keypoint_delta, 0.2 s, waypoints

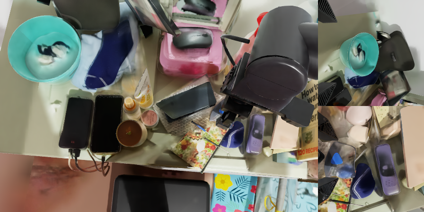R 181 673 159, 2 100 5, -41 5 -91, 70. L -408 504 127, 37 58 73, 89 0 -46, 103. Camera 731, 0 97 24, 100 0 0

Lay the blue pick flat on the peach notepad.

R501504500485502468514498532
